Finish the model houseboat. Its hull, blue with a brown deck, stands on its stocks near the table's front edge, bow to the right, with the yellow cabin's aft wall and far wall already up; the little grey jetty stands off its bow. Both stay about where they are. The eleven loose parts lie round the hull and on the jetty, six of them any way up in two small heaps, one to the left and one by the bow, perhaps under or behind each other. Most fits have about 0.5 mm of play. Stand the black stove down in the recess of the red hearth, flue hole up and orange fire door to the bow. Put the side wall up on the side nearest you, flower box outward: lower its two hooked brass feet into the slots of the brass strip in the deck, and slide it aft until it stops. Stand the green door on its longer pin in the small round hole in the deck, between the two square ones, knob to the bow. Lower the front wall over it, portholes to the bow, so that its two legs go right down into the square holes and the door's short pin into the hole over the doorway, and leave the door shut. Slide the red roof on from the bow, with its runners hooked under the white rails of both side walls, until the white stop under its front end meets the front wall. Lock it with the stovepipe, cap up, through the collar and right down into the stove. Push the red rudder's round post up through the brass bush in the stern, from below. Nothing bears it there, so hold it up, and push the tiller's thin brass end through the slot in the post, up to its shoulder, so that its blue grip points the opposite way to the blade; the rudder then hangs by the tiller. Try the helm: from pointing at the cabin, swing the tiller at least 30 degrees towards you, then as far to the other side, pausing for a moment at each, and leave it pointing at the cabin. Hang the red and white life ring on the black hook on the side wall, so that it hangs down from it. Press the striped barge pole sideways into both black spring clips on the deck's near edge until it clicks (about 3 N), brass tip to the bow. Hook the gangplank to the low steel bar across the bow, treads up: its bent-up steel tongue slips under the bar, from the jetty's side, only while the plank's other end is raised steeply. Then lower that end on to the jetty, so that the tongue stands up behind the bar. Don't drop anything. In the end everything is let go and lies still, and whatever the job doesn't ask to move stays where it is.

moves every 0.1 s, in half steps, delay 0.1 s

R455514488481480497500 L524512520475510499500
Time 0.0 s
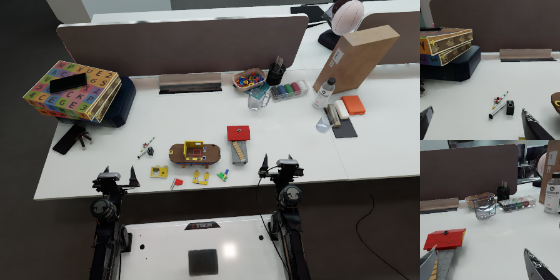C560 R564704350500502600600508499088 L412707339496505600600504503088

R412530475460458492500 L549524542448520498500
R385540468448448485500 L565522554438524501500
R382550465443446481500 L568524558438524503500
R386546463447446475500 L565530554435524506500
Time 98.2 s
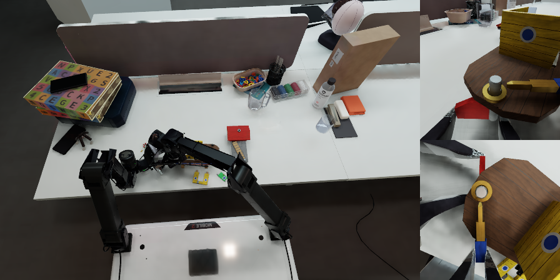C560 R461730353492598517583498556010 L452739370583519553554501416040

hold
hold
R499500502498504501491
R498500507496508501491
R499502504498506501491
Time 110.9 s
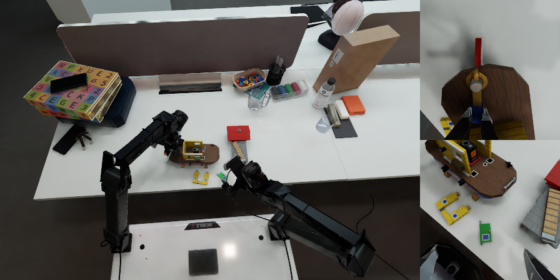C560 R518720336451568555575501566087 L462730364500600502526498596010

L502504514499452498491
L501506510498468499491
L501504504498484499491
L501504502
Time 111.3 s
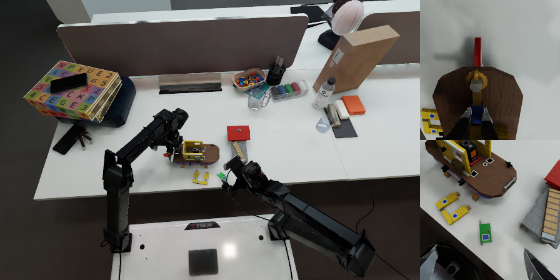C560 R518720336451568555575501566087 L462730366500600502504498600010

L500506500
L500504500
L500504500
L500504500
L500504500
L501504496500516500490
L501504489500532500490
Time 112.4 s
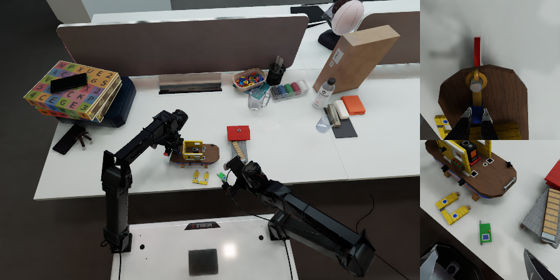C560 R518720336451568555575501566087 L462730364501600502526498597010

L496504487501546502490
L494504487501546502490
L492504488499546502490
L493504490499546502490
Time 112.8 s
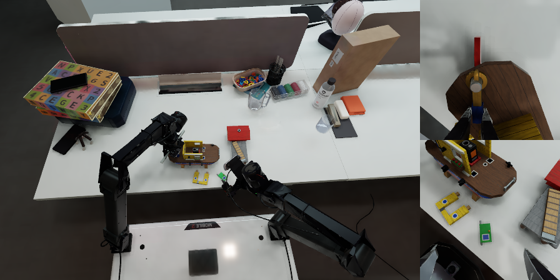C560 R518720336451568555575501566087 L461730362501600502551498586010

L494504493499530502490
L497504497500514500490
L499504498
L500504500
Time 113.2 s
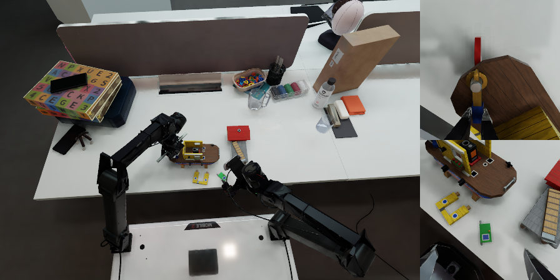C560 R518720336451568555575501566087 L460730361500600501564499577010

L500504500
L500504500
L500504500
L500504500
L500504500
hold
L503504503500484500491
L506504507499468498491
L507504510499458498491
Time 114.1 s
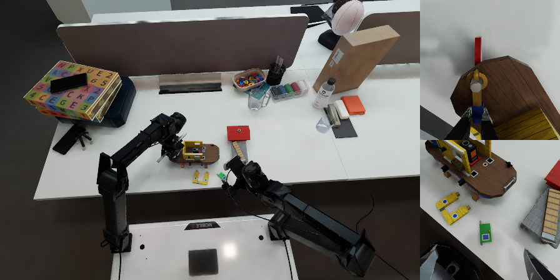C560 R518720336451568555575501566087 L460730361501600502560498580010

L507504510499456498491
L506504513499456498491
L506504513498456499491
L504504513498456499491
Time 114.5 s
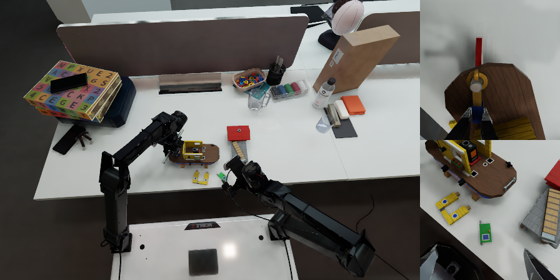C560 R518720336451568555575501566087 L461730363501600501538498593010

L503504512499454498491
L502504514499454498491
L502504514499454498490
L501504512499454498491
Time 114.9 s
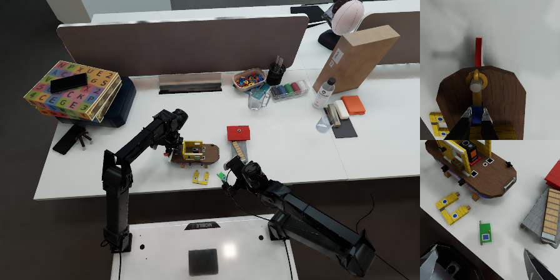C560 R518720336451568555575501566087 L462730365501600501511499599010

L499504513500456500491
L499504513500456500491
L497504513499456498490
L497504513499454498490
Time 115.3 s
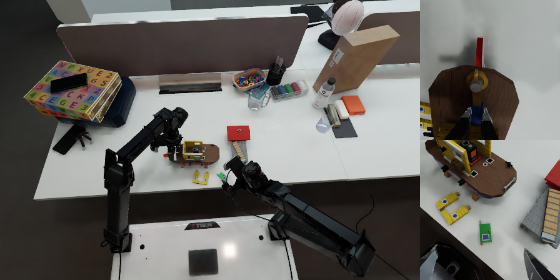C560 R518720336451568555575501566087 L462730367500600501484499599010

L497504513499454498491
L497504511499454498491
L495504512499456498490
L495504512499456498490
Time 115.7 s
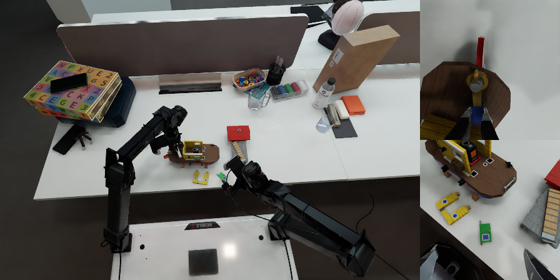C560 R518720336451568555575501566087 L461730370501600502458499591010

L495504512499456498490
L498504507498470499490
L499504502498486501490
L500504500
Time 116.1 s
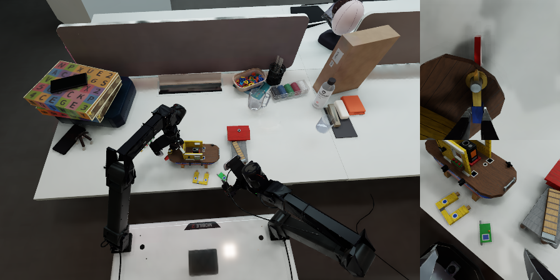C560 R518720336451568555575501566087 L460730371501600502440499580010

L502504499
L502504499
L502504499
hold
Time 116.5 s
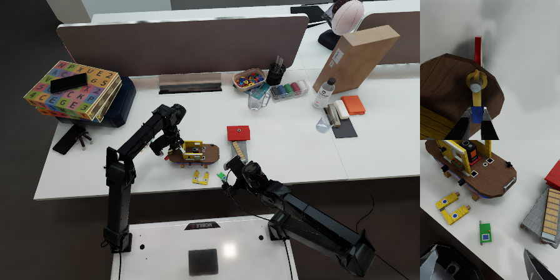C560 R518720336451568555575501566087 L460730371500600502439499579010

L500504500
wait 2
L505504495500516500490
L508502492500532500490
L507502490501542502490
L505504488501546502490
L505504488501546502490
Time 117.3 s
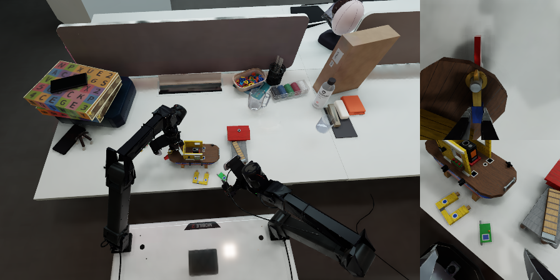C560 R518720336451568555575501566087 L461730370501600502453499588010

L504504486501546502490
L503504487499546502490
L503504487499546502490
L501504487501546502490
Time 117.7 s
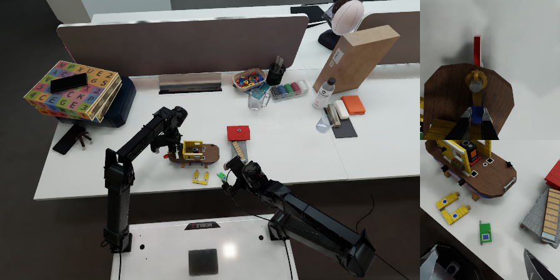C560 R518720336451568555575501566087 L462730368501600502478499598010

L500504485501546502490
L499504490501532502490
L500504494499516502490
L499504498
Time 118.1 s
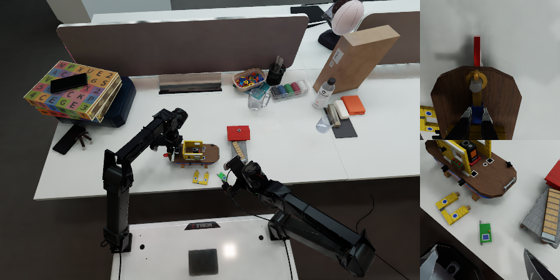C560 R518720336451568555575501566087 L462730366501600502500498600010

hold
L499504498501502502514
L499504498501502502511
L498502499501502502508
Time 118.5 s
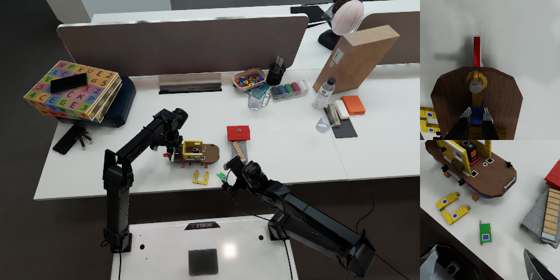C560 R518720336451568555575501566087 L462731366501600501501499600016

L500494500
L500492500
L500494500
L500494500
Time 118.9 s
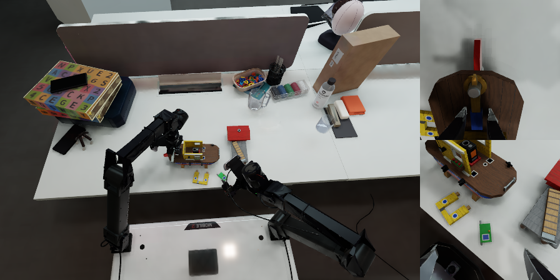C560 R518720336451568555575501566087 L462731366500600501502499600020

L499496498
L500496500
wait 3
R498506501483522513494 L500470500
R497512503464542527494 L500438500499498498500
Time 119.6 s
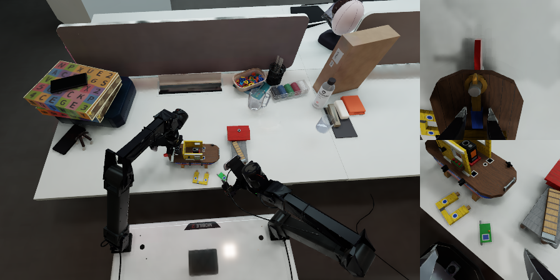C560 R518721336451568554576502565086 L462730366500600501502499600020

R498514507453556534491 L487442491509520495507
R497512505452560536494 L472460483517542493507
R497512503454562536490 L466480483526562495520
R497514503454562536492 L464490491534570495516
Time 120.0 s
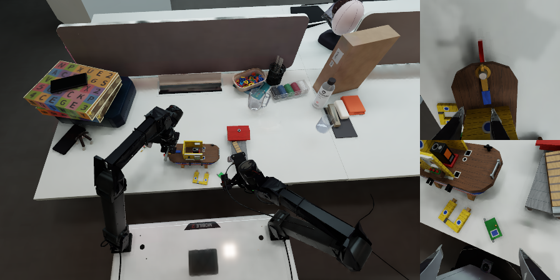C560 R517724337455574550589531534075 L458721364503600508518491598029

R497514505455564533491 L467494493537574500524
R497514505455564533495 L470492496542576503516
R499512504457566531490 L470492496544574508517
R499514502457566531492 L468492497545572512509
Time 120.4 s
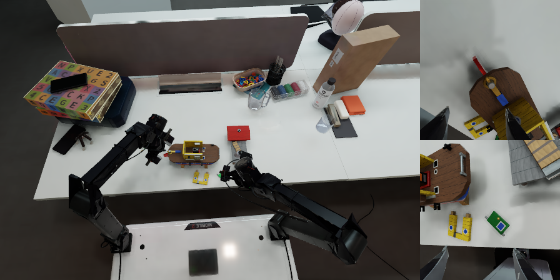C560 R517727338459579546585552488064 L450719360511596526557472577057

R499514502456568529491 L468490498547570518520
R499516502458568528495 L468490498548568524516
R499514502460570528490 L468490497549564528518
R499514502459570526492 L466488497550562532511
